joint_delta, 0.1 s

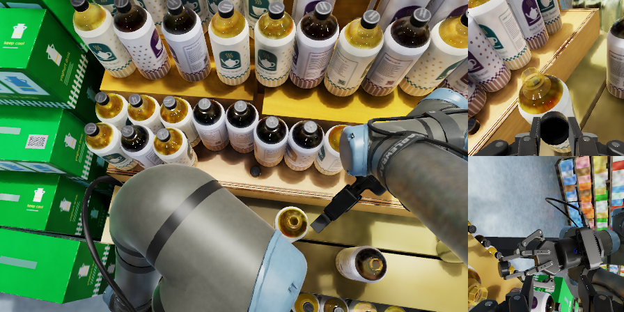R joints -77 -120 -111 -92 138 122, 354 -157 338, -71 59 -39, -26 29 92, 49. L joints -122 -159 -143 86 84 25, 303 -77 204, 62 -53 -58, -77 -58 -28, 30. Camera 272 -45 966, 31 11 -95, 14 -99 -7

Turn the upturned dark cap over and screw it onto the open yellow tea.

R460482496464518461501 L480439571683472350470
